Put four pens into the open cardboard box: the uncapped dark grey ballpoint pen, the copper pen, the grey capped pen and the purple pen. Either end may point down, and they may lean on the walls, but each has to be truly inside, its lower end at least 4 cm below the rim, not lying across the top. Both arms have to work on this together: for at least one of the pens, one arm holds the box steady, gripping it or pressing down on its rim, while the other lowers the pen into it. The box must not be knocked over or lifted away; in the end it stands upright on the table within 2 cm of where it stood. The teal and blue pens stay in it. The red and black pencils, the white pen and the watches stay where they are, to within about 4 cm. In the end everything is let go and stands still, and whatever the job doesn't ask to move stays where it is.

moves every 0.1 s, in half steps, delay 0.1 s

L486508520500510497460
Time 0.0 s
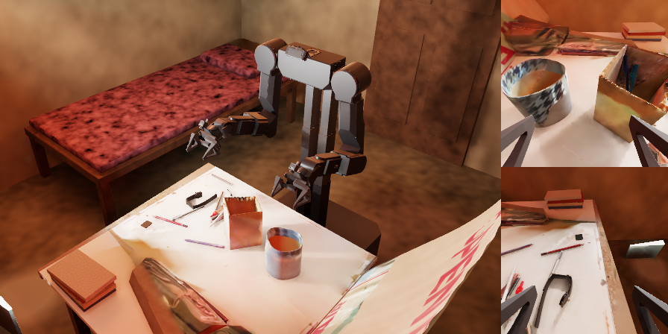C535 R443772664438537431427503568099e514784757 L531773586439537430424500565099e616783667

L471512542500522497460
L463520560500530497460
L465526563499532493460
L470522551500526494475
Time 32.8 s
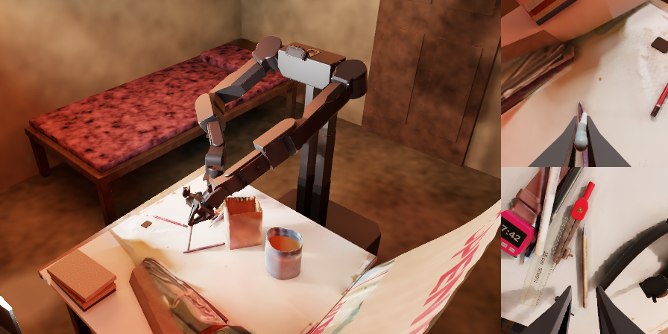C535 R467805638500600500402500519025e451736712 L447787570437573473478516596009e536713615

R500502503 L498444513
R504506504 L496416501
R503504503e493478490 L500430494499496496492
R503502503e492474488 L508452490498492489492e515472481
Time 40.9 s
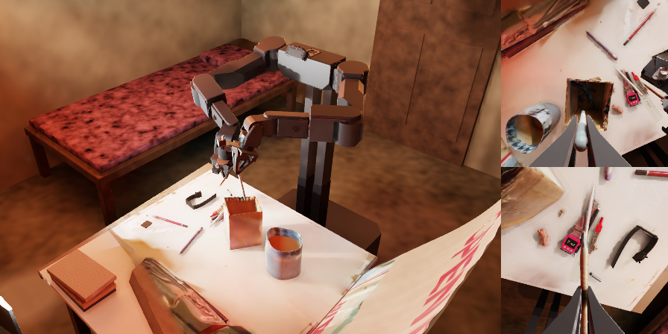C535 R478772623495600501407495535006e454702689 L490740584466592479470511595009e583686588

R504476486e512454481 L518506500
R492474483498502507495 L519506497
R499482484 L520506495
R503488489 L521506497
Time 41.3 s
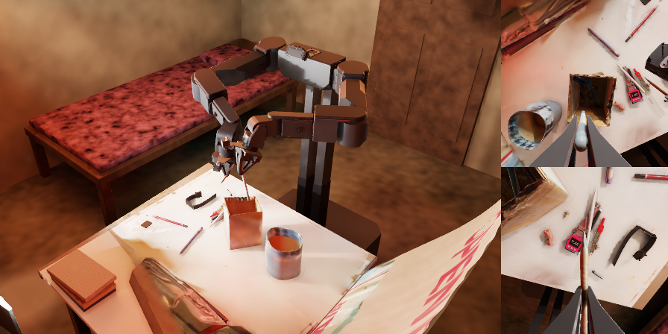C535 R479768620496600501407495537006e456695686 L493740583466592479470511595009e586686588

R505488490499502501495e512472486 L517506498
R500488492e509472489 L511506501
R495488491500500506495 L506506500
R500496494 L504506502
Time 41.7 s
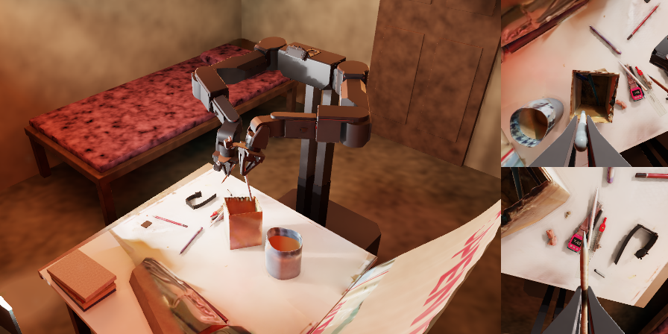C535 R480767620496600502408496538006e457693685 L495740583466592479470511595009e588686587

R500498494 L504506502
R502496496 L504506502
R500498497 L504506502
L503502500
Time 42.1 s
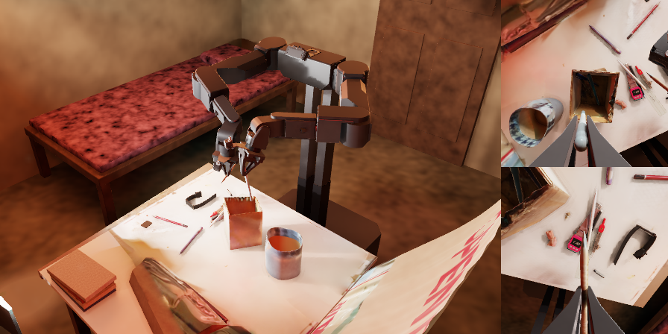C535 R479767620496600502408495538006e457692684 L495741583466592479470511595009e588686587

hold
hold
hold
hold
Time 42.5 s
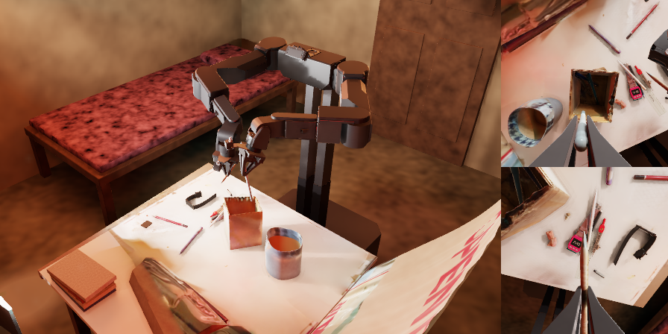C535 R479767619496600502408495538006e457692684 L495741583466592479470510595009e588687587

hold
L500532500499500501509
L501562501
L507568505
L507564502
L503568497
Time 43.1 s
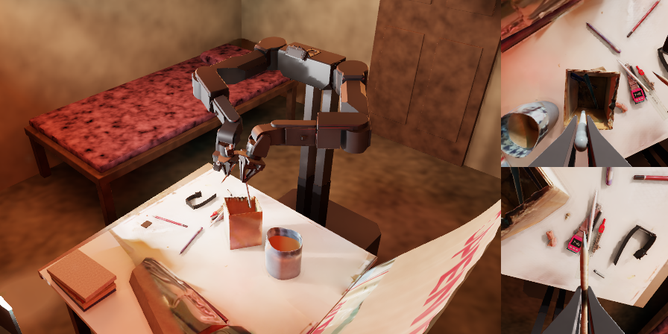C535 R479767619495600502408495538006e457692684 L495750584463591479471510595009e588693587

L506566497
L507574499502498493500
L499570493e487546504
L499564496e488544505
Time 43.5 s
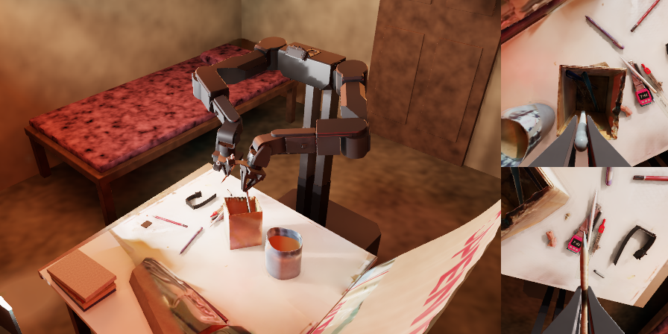C535 R479767619495600502408495538006e457692684 L497762583464591478471512595009e588699587

L495574507
L486564502
L489554499
L496556501
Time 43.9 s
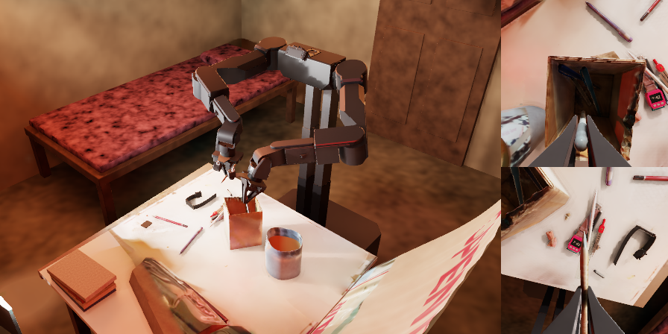C535 R479767619495600502408495538006e457692684 L497774583465591479470510595009e587706588

L494552500
L493548501
L497544503
L494528503
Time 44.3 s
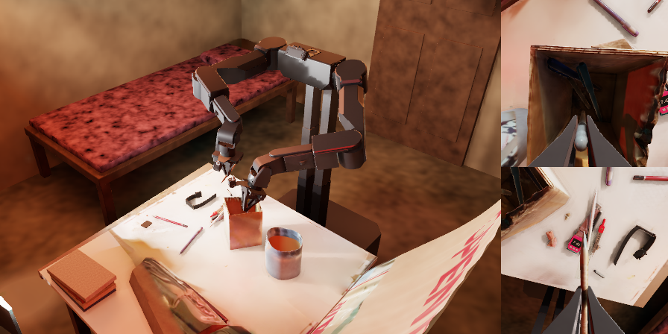C535 R479767619495600502408495538006e457692684 L497782583465591479470510595009e586710589

L494520503
L493514504497502497514e491514505
L494512505497502497513e491514505
L494510508501500499508
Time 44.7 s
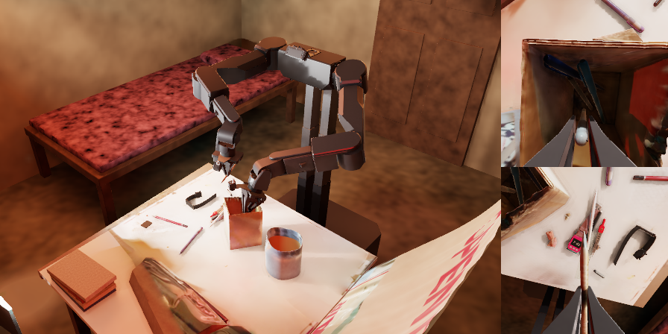C535 R479767619495600502408495538006e457692684 L497784583465591478471512595017e586712589

L487500504
L487498504
L487498504
L490498501
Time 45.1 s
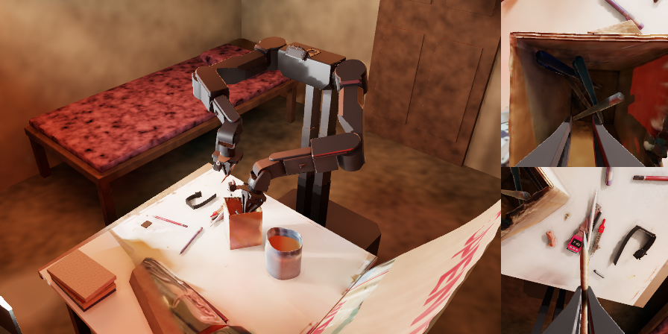C535 R479767619495600502408495538006e457692684 L497785584465591479471511595021e585713590

L496498498
L499482496
L500464500
L497440500
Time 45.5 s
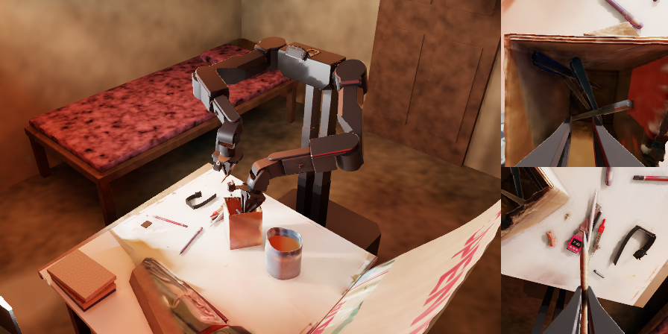C535 R479767619495600502408495538006e457692684 L497784584467592479471512595021e585712589

L496420501
L500414497
L504416496
L509428498491502505500
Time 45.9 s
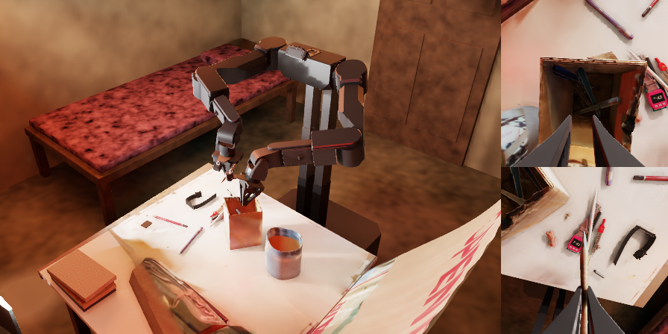C535 R479767619495600502408495538006e457692684 L495772584467592479471511595021e586707588

L510438499481506509500e527480494
L529448506471512507500e543486494
L543450515470514508500
L558462529468514507511
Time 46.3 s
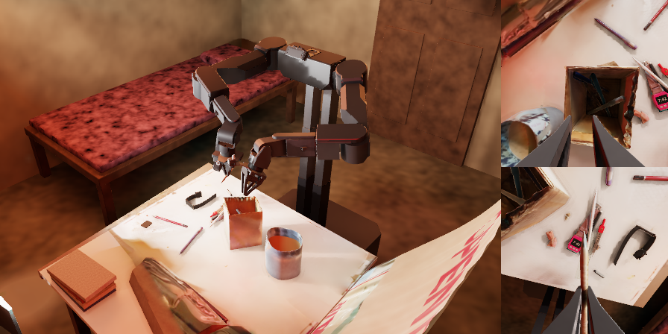C535 R479767619495600502408495538006e457692684 L497760583461586466473524593021e590703587

L564472539467516508511
L560498561467518505507
L556512571469516504500
L542524583471518504500
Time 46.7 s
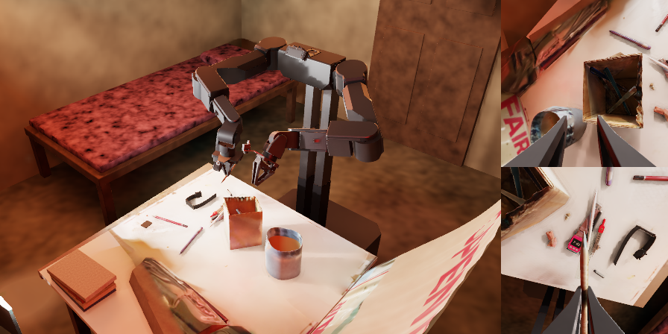C535 R479767619495600502408495538006e457692684 L507752588450568445477550583031e597702587

L538534587472518501500
L528544588473516500500
L511542593473518500500e451556512
L501544594473520500500e445566517
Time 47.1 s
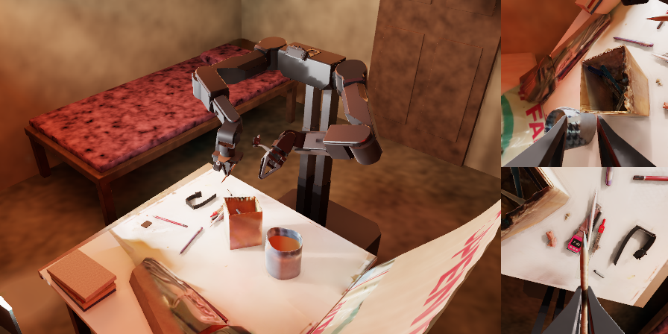C535 R479767619495600502408495538006e457692684 L511754599443551435479567571031e593706588

L501546585474516501500
L493540576472514501500
L483540571470514503500e471590531
L478540563467512502500e490598536
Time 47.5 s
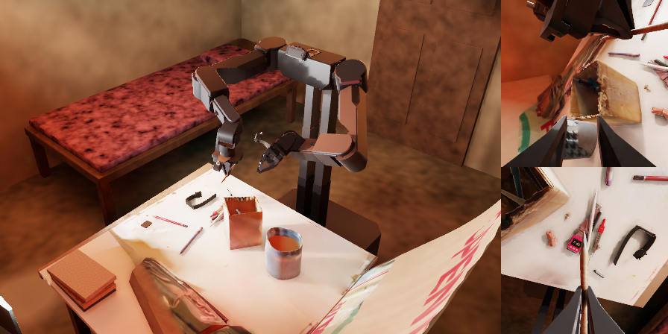C535 R479767619495600502408495538006e457692684 L508758618431529433484584553031e582721593

L483544556471506504500
L467528553468510507500
L462522553468510507500e486574542
L477520529481504503500e510560532
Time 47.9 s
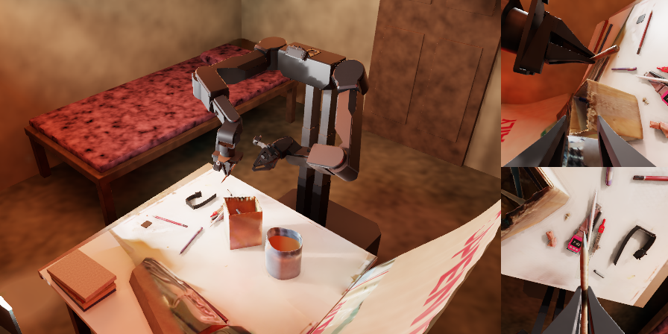C535 R479767619495600502408495538006e457692684 L503763628426512434483592535031e579735599

L482524522487502501500
L475512520480504505500
L466508528480506505500e498544531
L478512520487506501500e518546526
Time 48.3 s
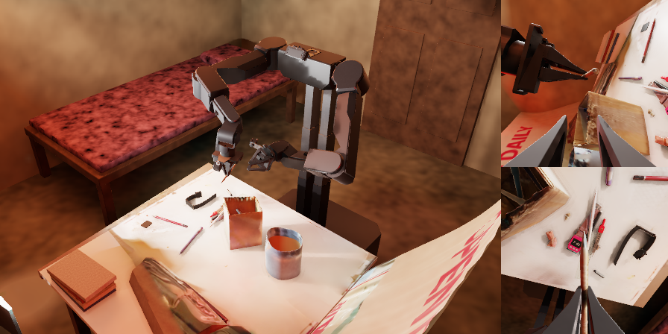C535 R479767619495600502408495538006e457692684 L498765633424500436481595523031e579743604

L491516505494500500500
L485506498489502502500
L479498497487502504500e515524516
L479498500489502502500e520530520
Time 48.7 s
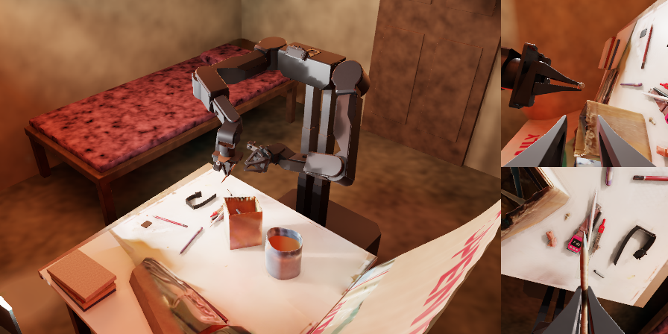C535 R479767619495600502408495538006e457692684 L495767635422494438480597516031e580749608

L489508499496500501500
L488510505493504501500
L486504505491504502500e505518514
L488504505493502501500e512522516
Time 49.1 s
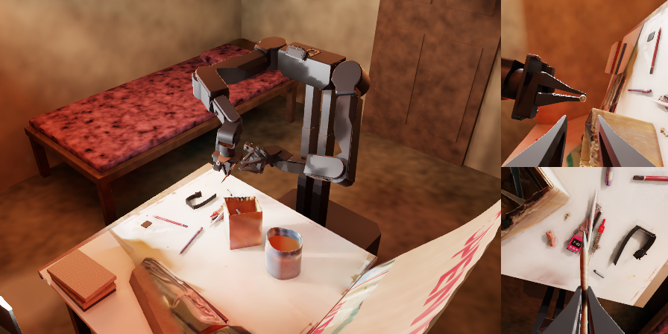C535 R479767619495600502408495538006e457692684 L491766635420487441478597509031e582753610

L497508500
L500506503
hold
hold
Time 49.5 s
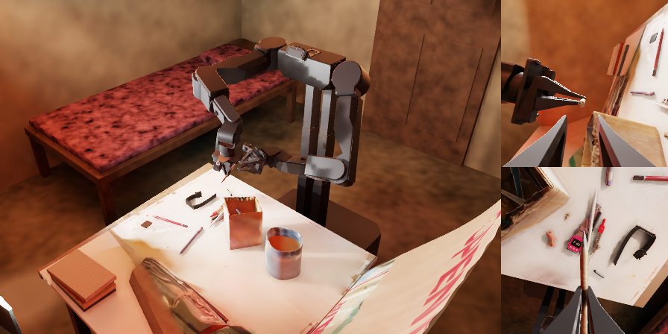C535 R479767619495600502408495538006e457692684 L490767635421487440478597509031e583755612

hold
L486498494
L477496486501502499500
L478494485
L481488482
L481490482e500502503
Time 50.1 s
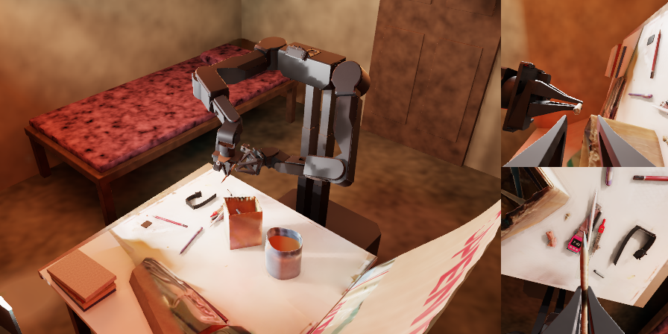C535 R479767619495600502408495538006e457692684 L488767634420489441479597510031e582755612

L481492485e500504503
L487494485
L492504494
L489500491
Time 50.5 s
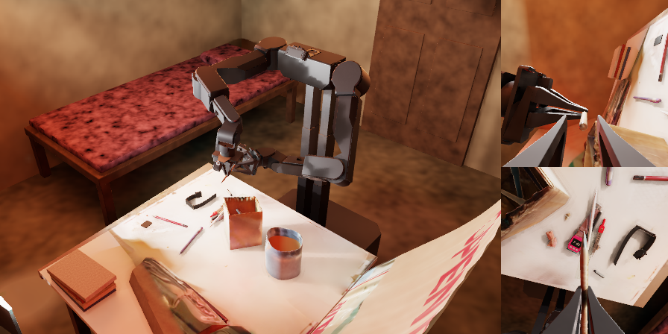C535 R479767619495600502408495538006e457692684 L484765632420487441478597509031e581754612

L488498489
L488498489
L492496494
L495494494
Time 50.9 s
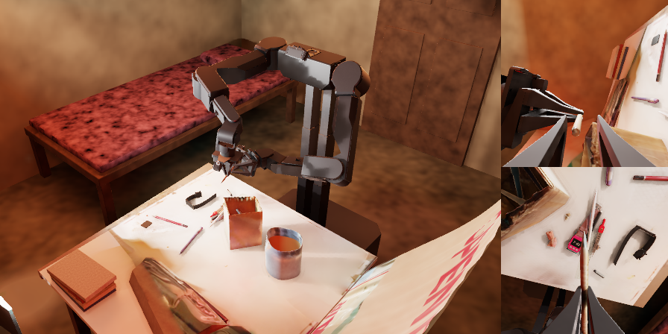C535 R479767619495600502408495538006e457692684 L483766631420489441479597509031e581754612

L496492496500500500469
L496492496499500501469
L496492496499500501482
L499498499500500500495
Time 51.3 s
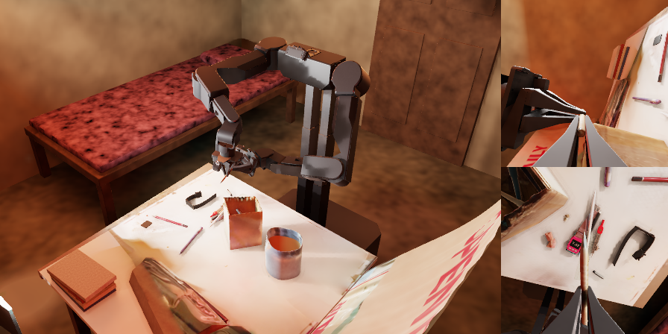C535 R479767619495600502408495539006e457692684 L483766630420488441479597509006e580754612

R503502503 L499498499500500500495
L499498499500500500495
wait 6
R501498501500500500521
R501498501500500500521
R501492499499498501518
R500486497 L503506503
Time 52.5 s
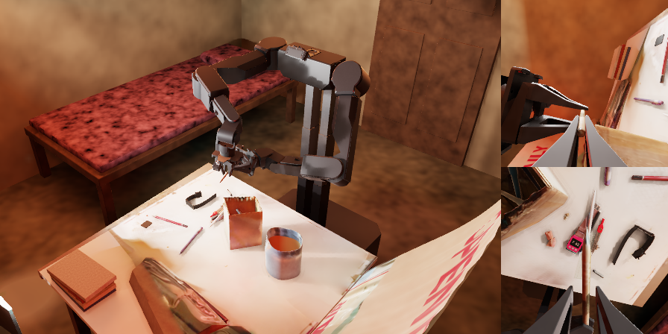C535 R479767620495600502408494538024e457691684 L482765630420488441479597509006e580753611

R501458499e503456500 L503506503
R500428494e504432502 L503506503
R491426490497500505500 L501504501
R470460500488498505500 L502488496509496498495
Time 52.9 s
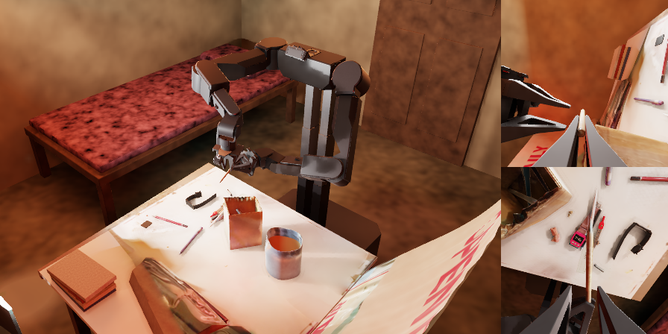C535 R480758619495600502408495538026e457685685 L482765630420488441478597509006e580753611

R453488513481496503500 L503476492519494494495
R431510522481496503500 L505458490524494497495
R423528516479498503500 L505442488523494501495
R437542511480496502500 L507446481521494503495
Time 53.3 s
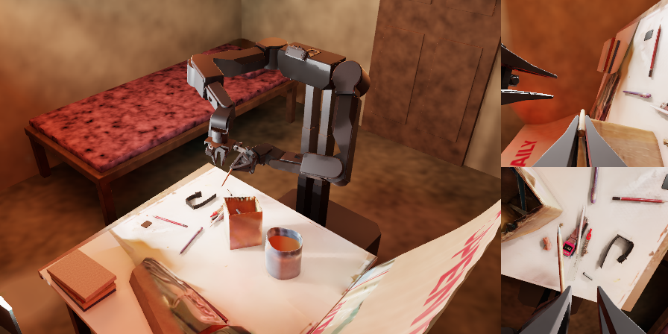C535 R470756620491599489407495536026e452683692 L482764628423501436484597521006e580753610

R446550506483496502508 L511452477521494500495e516494491
R444550497480498505508 L514458471521492497495e520498493
R444554491479498503505 L516458470524490500495
R455538498487502501500 L512472484514494501495
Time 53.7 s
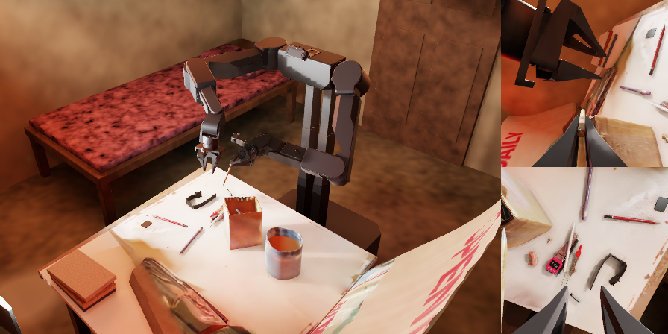C535 R461765620490596474405498530033e446691700 L483757624427514433486592535006e581751609

R452540492489504502500 L512472481513494499495
R456544472481500506500 L513472472519494497495
R453562472480500505500 L512454465518492500495e515492489
R465550488490502501500 L511462474510494502495e516502497
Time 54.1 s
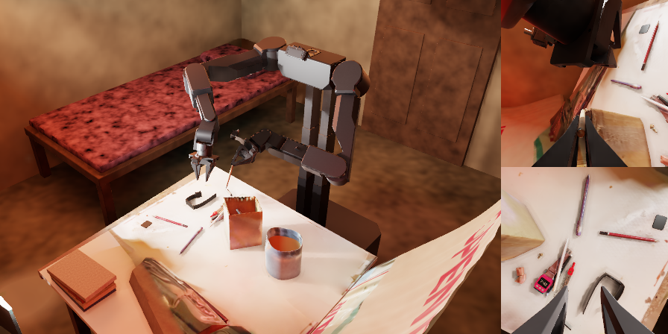C535 R454773616489592463404499527033e445698702 L484755621431526433488588546006e581750608

R469544480489504502500 L513470478515494502495
R472544460480500505500 L514478480520494495495
R470562457480500505500 L514466471520492498495
R486554475490500504500 L508466476510494502495e507498496
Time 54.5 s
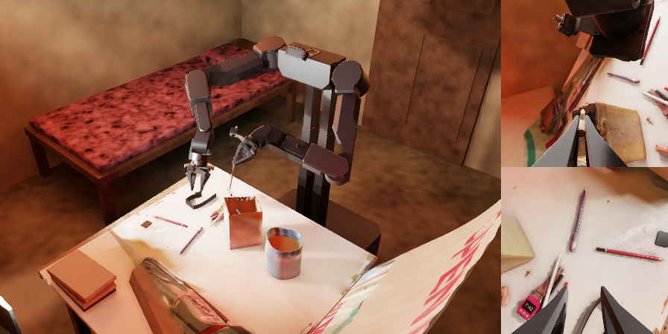C535 R449782611488587452403500525033e446706702 L485752616435537434488581557006e583749607

R489544470489502502500e519550485 L510466472511494501495e507498496
R490540453481500506500e524554481 L514474474520492498495
R494558449479500503500 L513468472520492498495
R500550470489500502500 L507470481511496501495
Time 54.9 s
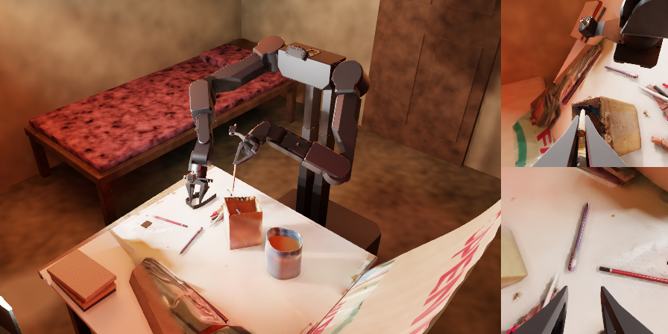C535 R449791603487580441402500522033e450715699 L487749612440548436488574566006e583748606

R492546473490502504500 L506464476510494502495
R492542459481500506500 L511476474519492497495
R497558455480502505500 L510466464520490498495
R509552474490500501500 L507470472511494501495
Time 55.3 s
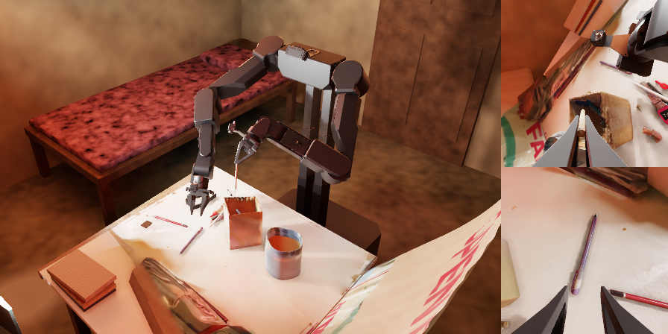C535 R450799595487572432402500519033e455723694 L488745608444557440487565575006e583745604

R492528494 L511474461516490497495
R480500499 L517480450527488492495
R473494500498506504500 L523462423523482490495e522376432
R480492499 L525472426528482489495e526390448
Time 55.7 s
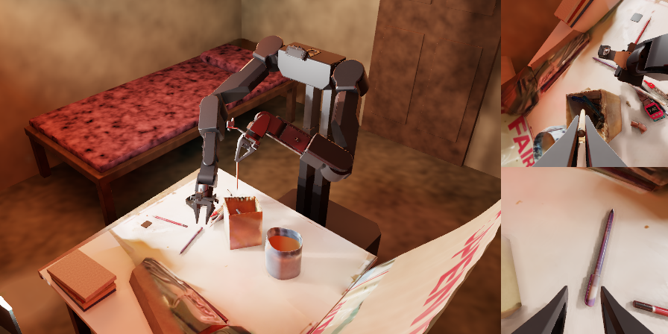C535 R454806593488571431402501517033e460728690 L490739602449571451483547587006e583733597

R483492499 L522484432528484489495
R485492498 L524490430528484489495
R486494499 L517494450517488492495e519452483
R486496499 L517490444512486495495e521450484
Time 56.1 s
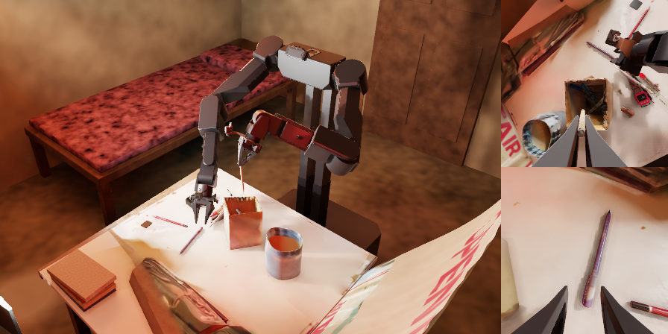C535 R453805593488571430402501518033e460727690 L492739594458583463481531593006e586721591

R490498501 L517500456516490494495
R494498500 L517512453517488492495
L516508464512490495495e516464491
L513506472509490498495e515460489
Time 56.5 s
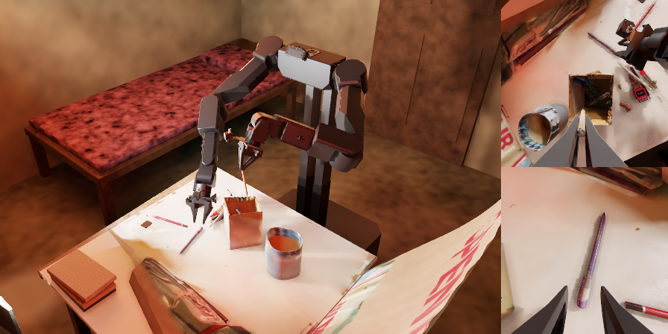C535 R452805593487570430402500519033e460727690 L494740589463588472477521595006e587715590

L516506475504494496495
L511520482510494496495
L512520484509494495495e509472495
L511520485509494495495e507464493
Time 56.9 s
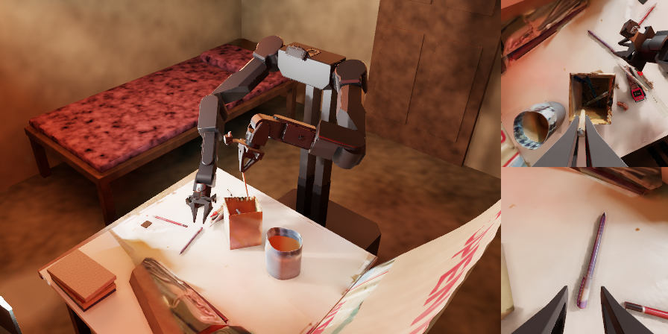C535 R452805593487570430402500519033e460727690 L494741587464590477474514596006e588710588

L514514477505492493495
L511506479507492496495
L509506484504494499495e507480496
L508502488e507480496
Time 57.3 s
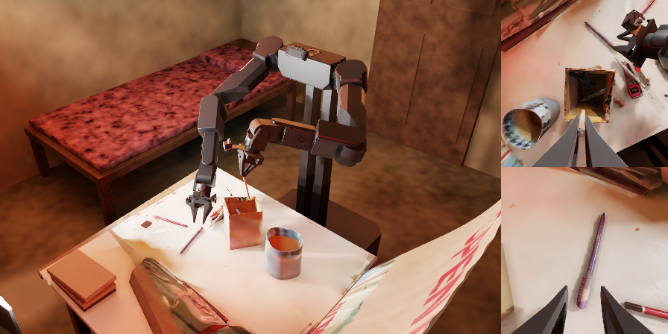C535 R452805593486570430402500519033e460727690 L495744586467593482472509596006e588707588

L511496485
L511498488
L510500491
L510500491
